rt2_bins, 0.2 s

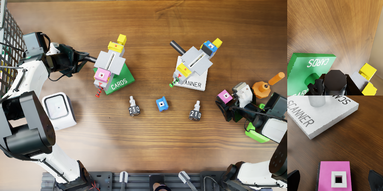R 301 -273 29, 67 50 -55, 60 -80 0, 83. L 440 259 97, 51 -55 -67, 66 -25 71, 20. Camera 30 32 906, 30 1 -95, 0 -100 -1

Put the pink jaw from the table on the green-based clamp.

0 128 128 128 128 128 128 45 128 128 128 128 128 128 220
